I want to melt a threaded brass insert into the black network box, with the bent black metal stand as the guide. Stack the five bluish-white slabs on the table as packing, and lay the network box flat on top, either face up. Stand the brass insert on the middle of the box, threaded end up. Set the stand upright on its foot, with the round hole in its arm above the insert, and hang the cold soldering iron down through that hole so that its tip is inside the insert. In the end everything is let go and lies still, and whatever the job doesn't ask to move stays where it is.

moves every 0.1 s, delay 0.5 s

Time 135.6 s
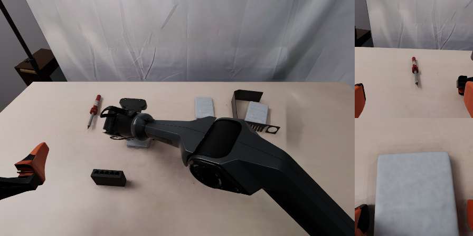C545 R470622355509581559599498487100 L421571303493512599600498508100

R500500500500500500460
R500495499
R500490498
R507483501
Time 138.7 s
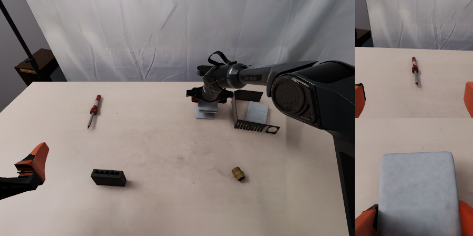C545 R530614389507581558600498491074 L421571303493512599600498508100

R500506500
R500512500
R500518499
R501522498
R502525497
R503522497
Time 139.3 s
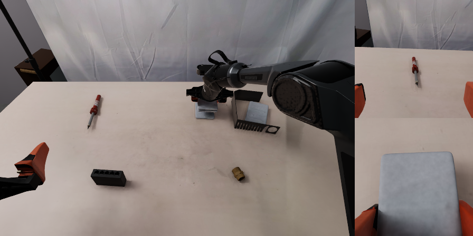C545 R530613390506581559600499491074 L421571303493512599600498508100

R503517498
R503513498
R503511498
R503510497
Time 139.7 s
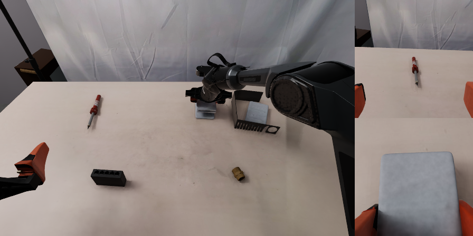C545 R529615390505580560600500492074 L421571303493512599600498508100

R503510497
R503510497
R503509498
R502506498
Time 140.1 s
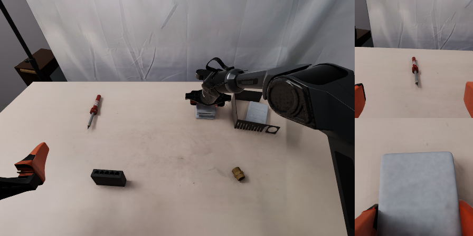C545 R529618390505580560600500492074 L421571303493512599600498508100

R501502499
R501502499
R501502499
R501502499
R500502499
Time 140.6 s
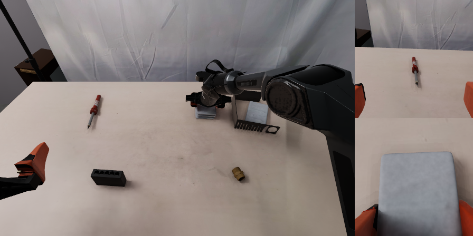C545 R530620390506580559600499492074 L421571303493512599600498508100

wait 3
R501501499499501500518
R501501499499501500518
R500501499499501500515
hold
hold
R500498501
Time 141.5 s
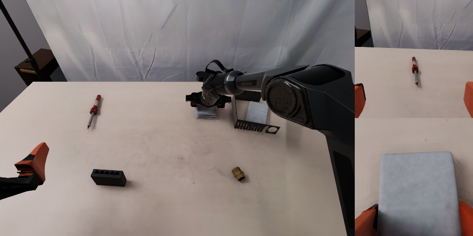C545 R530620390506580559600499492075 L421571303493512599600498508100

R499498501
R499492499
R498487497
R503475493
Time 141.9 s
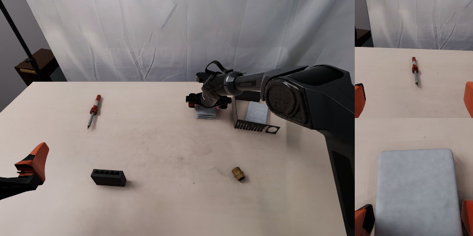C545 R530620389507581558600498491091 L421571303493512599600498508100

R507462489
R524455487500504500500
R539453486499507500500
R560462488497512501500
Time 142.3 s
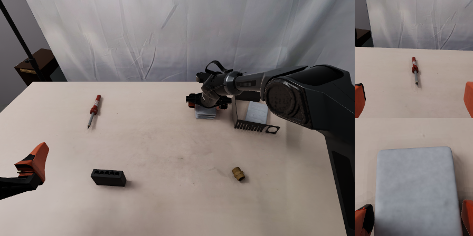C545 R530620389507581558600499490091 L421571303493512599600498508100

R575471490494515501500
R582487491491517501500
R582500491488517502500
R574513486484515504500
